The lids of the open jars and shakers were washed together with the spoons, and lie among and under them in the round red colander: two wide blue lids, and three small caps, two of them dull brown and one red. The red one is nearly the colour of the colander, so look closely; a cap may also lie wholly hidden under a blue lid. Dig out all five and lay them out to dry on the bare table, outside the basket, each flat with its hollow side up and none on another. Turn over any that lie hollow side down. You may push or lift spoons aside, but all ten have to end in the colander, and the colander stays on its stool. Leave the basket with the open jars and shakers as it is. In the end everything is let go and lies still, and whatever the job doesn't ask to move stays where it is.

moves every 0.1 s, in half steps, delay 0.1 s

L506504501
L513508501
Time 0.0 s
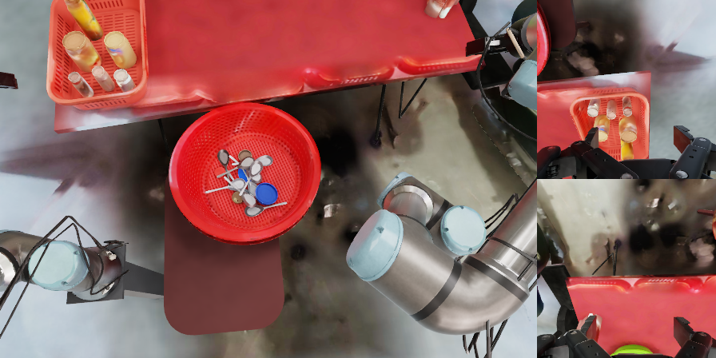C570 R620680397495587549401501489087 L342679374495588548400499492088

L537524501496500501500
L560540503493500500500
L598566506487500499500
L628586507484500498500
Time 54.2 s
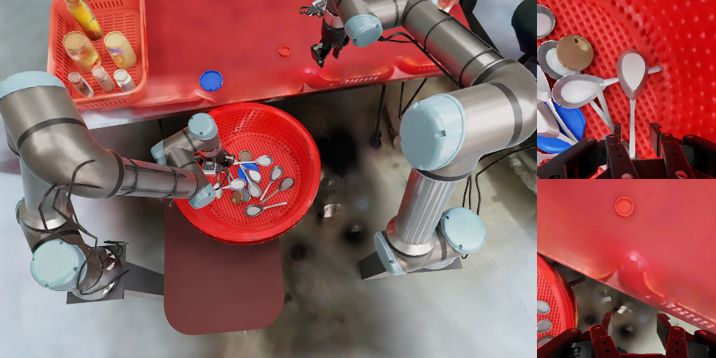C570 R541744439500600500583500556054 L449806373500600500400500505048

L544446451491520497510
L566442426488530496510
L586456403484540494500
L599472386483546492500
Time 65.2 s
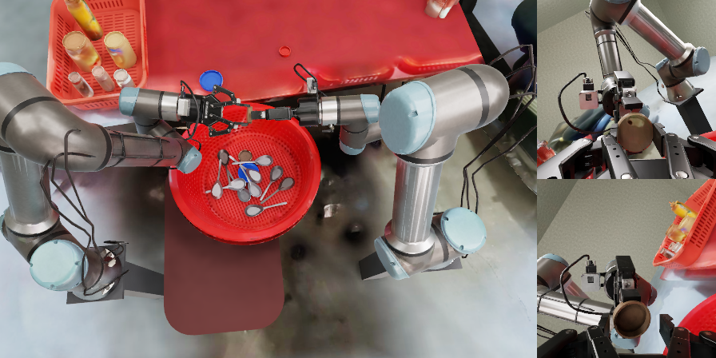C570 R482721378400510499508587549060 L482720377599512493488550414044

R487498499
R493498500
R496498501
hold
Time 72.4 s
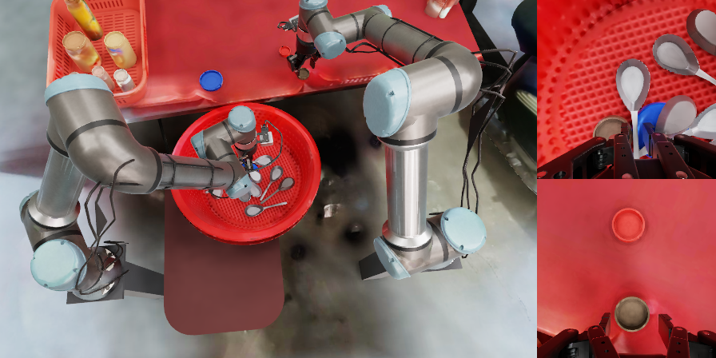C570 R526775454501600499587500550058 L476811381500600499514499401021

R498486501 L503504501
R498490501
R498490501
R498492501
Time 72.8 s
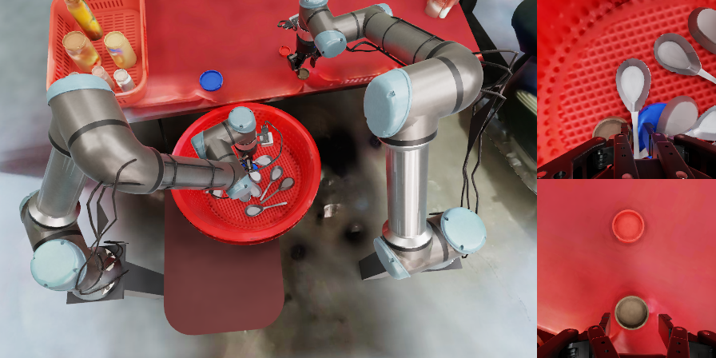C570 R526774454501600499587500550058 L476811381500600499514499401021

R498492501
R498492501
R498492501
R500492500
R500492500
R500494500
R500496500
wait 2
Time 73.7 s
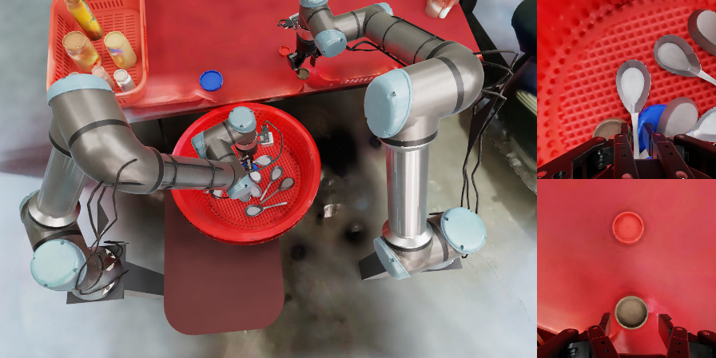C570 R526773454500600500587500550058 L476811381500600499514499401021

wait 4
R500500500 L498500501500500500479
R502498499 L498500501500500500479
R510478493 L498500501500500500479
R518460490
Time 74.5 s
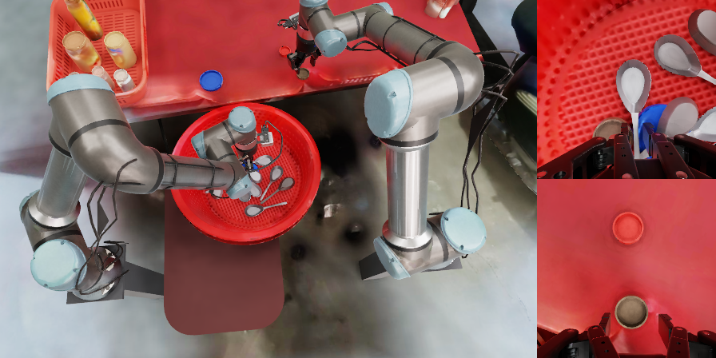C570 R526773454500600500587500550058 L476811381500600499514499401008

R539422471 L500494500500500500492
R555390456 L500490500500500500493
R569366434 L502472499500502500493
R577352418 L503452501
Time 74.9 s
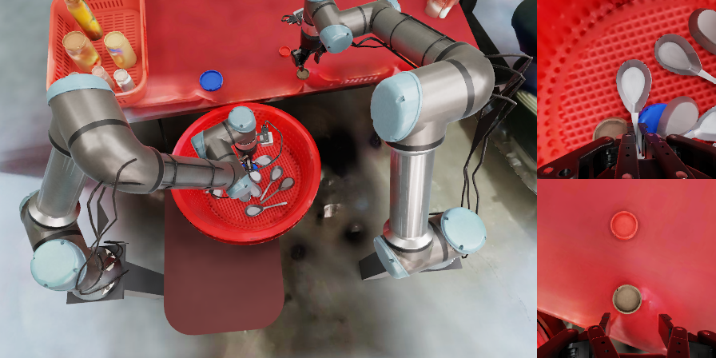C570 R531763451500600500587500550058 L476811381500600499514499401008

R573366419 L518440505502522499493
R565386425 L531434510502542499493
R545422445 L560444520502582499493
R529452464 L583458526502616499493
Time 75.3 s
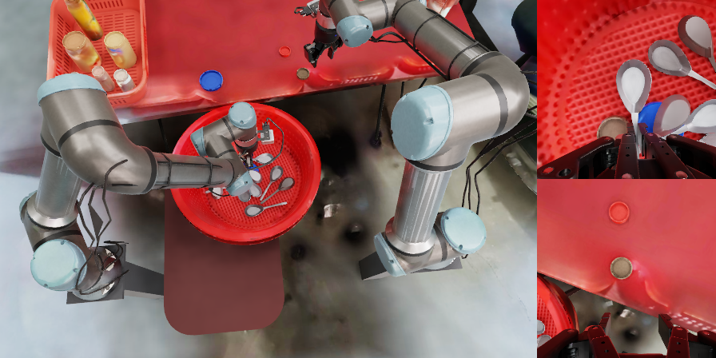C570 R539747442500600500587500550058 L478804382500600499503499400008

R515476480 L602474532500642500493
R508490490 L613488534500658500493
R504498495 L603508531500644500493
L590522526500628500493
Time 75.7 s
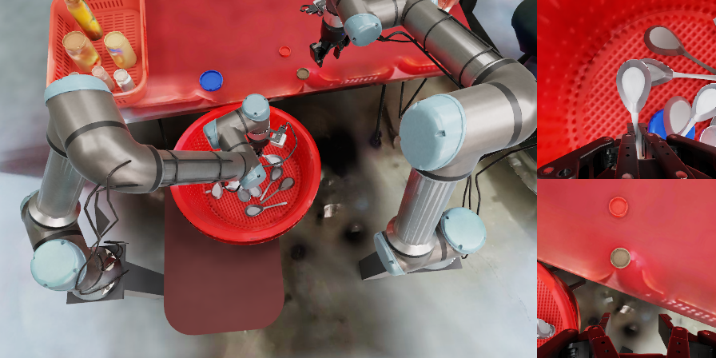C570 R541743439500600500587500550058 L490801386500600500447500415008

R498504501 L566540518500590500493
R498506504 L544554511500560500493
R496506505 L525554505500534500493
R496506505 L516550502500518500493
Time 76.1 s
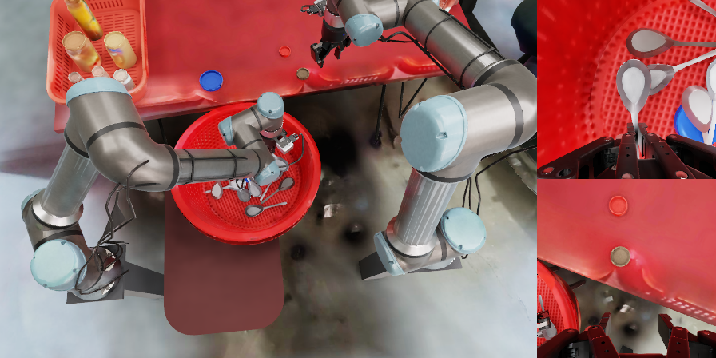C570 R541743439500600500587500550058 L497806388500600500420500440008

R496506505 L509536499500508500493
R496506505 L504522499
R496506505 L504512499
R496506505 L502508499
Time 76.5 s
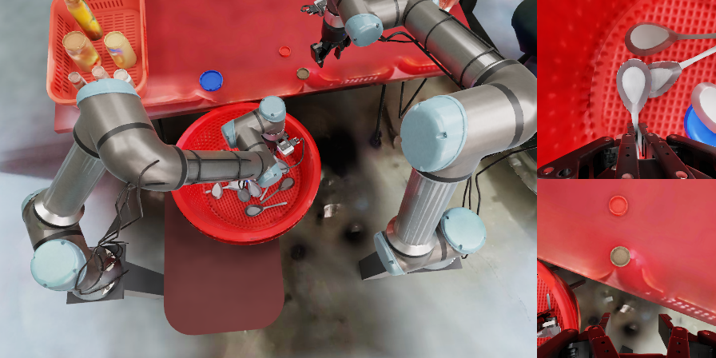C570 R541744439501600500587500550058 L498810388500600500418500442008

R496504505 L502504499
R497502502 L502504499
hold
hold
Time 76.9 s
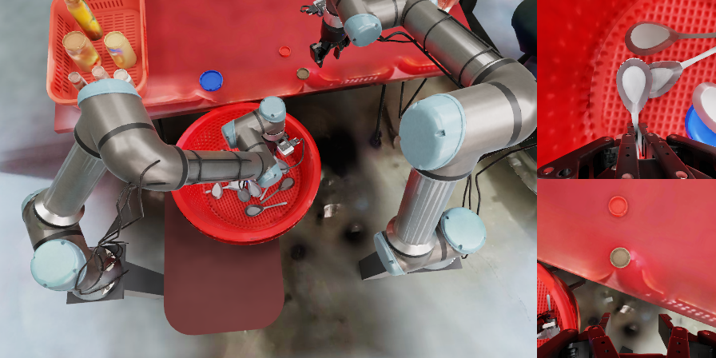C570 R541744439500600500587500550058 L498810388500600500418500442008

hold
hold
L502500499500500500514
L502500499500500500514
L502488499500500500514
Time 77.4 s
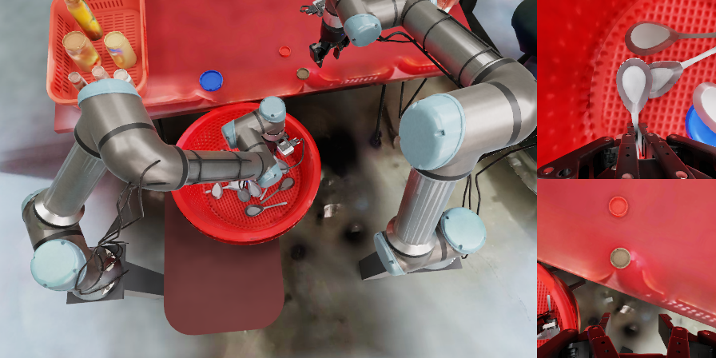C570 R541744439500600500587500550058 L498810388500600500418500442008

L502476499500500500514
L490456500500504500500
L481434504501508502500
L446432510501520502500
